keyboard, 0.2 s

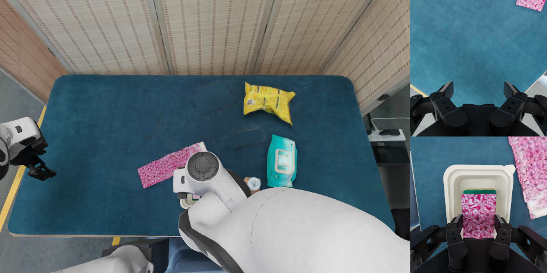R -10 788 117, 0 100 -1, -3 1 100, 52. L -511 675 185, 0 100 0, 61 0 -80, 84. Camera 867, -1 93 38, 100 1 0

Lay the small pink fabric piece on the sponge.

R> f11 w1 x14
